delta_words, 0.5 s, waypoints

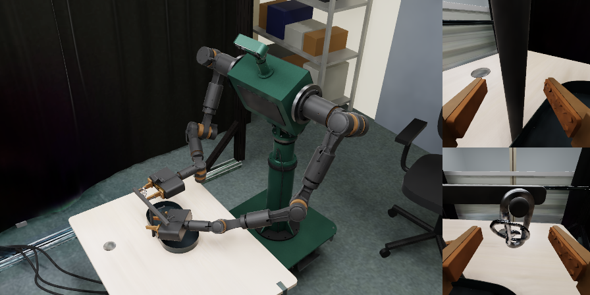R -310 1202 1422, -79 6 -61, -62 -1 79, 57. L -278 1266 1319, -95 17 26, 27 1 96, 46. Base. Camera 1341, 0 56 83, 100 0 0

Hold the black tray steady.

R right 53 down 4 away 34 tipright 1 close 1 L right 0 tipaway 0 B500500501
